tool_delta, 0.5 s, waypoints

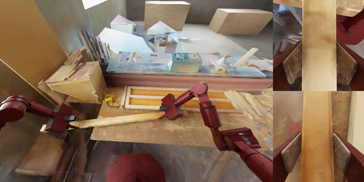R 157 570 288, -52 85 -6, -12 0 99, 40. L -364 573 224, 42 91 4, 12 -1 -99, 40. Base. Camera 612, 0 75 66, 100 -1 0

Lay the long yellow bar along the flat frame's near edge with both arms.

R342439402492500514460 L673485581493500515460 B500500500
